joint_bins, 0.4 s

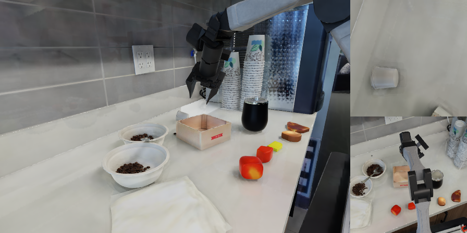R joints -5 121 107 -44 19 61, 515 -68 124, 46 -38 -81, -87 -38 -32, 60. Camera 103 481 280, 66 -68 -31, -72 -69 -4

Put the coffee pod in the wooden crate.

158 188 194 130 184 106 231
